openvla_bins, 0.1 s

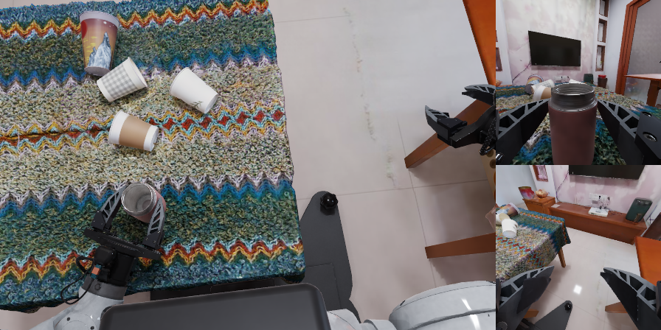R 365 -112 721, -37 -53 77, 88 -46 11, 79. L -205 65 767, 32 -91 24, 95 31 -9, 66. Camera 835, 0 -27 -96

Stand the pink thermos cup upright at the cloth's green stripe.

128 128 128 128 128 128 255 128 128 128 128 128 128 101
